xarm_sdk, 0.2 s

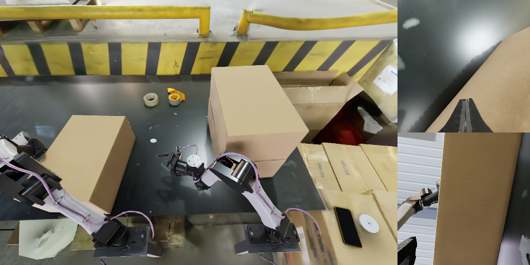R 302 172 128, 33 95 2, 13 -3 -99, 88. L 342 719 173, 58 11 -81, 60 -72 33, 0. Camera -98 -6 839, 63 -1 -78, -2 -100 0
right.set_servo_cartesian([302.3, 171.5, 128.3, -88.8, -7.8, -19.2])
right.set_gripper_position(837)
left.set_servo_cartesian([342.3, 718.5, 173.1, 157.6, -28.9, 51.0])
left.set_gripper_position(0)

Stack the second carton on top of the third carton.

right.set_servo_cartesian([302.3, 171.5, 128.3, -88.8, -7.7, -19.2])
right.set_gripper_position(846)
left.set_servo_cartesian([341.8, 658.9, 172.9, 155.7, -25.9, 49.8])
